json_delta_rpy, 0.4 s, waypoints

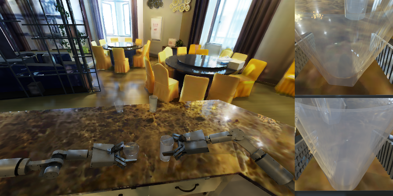R 434 -81 100, 9 89 -44, 99 -10 -1, 62. L 418 79 58, 26 -90 -34, -96 -28 1, 65. Base. Camera 54 3 640, 84 2 -54, 3 -100 1

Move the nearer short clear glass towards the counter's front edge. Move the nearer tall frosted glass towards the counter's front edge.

{"right": {"position": {"x": -6.9, "y": -2.7, "z": -19.3}, "rotation": {"roll": 0.1, "pitch": -0.2, "yaw": 1.1}, "grip": 1.00}, "left": {"position": {"x": -6.6, "y": -2.0, "z": -20.7}, "rotation": {"roll": -0.2, "pitch": -0.3, "yaw": -1.1}, "grip": 0.99}}
